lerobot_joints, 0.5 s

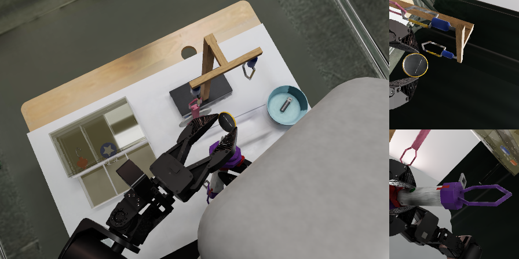R joints 18 -18 57 -63 105 62 -65, 176 -13 254, 64 66 39, -72 36 59, 30. L joints 15 53 -40 -128 41 -3 -15, 248 -44 365, 36 -93 -7, -86 -36 36, 43. Camera 157 65 1023, 16 -8 -98, -44 -90 0
{"right_j1.pos": 17.9, "right_j2.pos": -18.2, "right_j3.pos": 56.5, "right_j4.pos": -62.9, "right_j5.pos": 104.7, "right_j6.pos": 62.4, "right_j7.pos": -64.9, "right_grip.pos": 32, "left_j1.pos": 15.1, "left_j2.pos": 52.8, "left_j3.pos": -40.4, "left_j4.pos": -128.3, "left_j5.pos": 41.1, "left_j6.pos": -3.0, "left_j7.pos": -15.1, "left_grip.pos": 46}

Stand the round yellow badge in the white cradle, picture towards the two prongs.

{"right_j1.pos": 17.9, "right_j2.pos": -18.2, "right_j3.pos": 56.7, "right_j4.pos": -62.9, "right_j5.pos": 104.7, "right_j6.pos": 62.4, "right_j7.pos": -65.0, "right_grip.pos": 0, "left_j1.pos": 17.2, "left_j2.pos": 51.5, "left_j3.pos": -41.6, "left_j4.pos": -126.7, "left_j5.pos": 38.3, "left_j6.pos": -6.7, "left_j7.pos": -15.0, "left_grip.pos": 34}
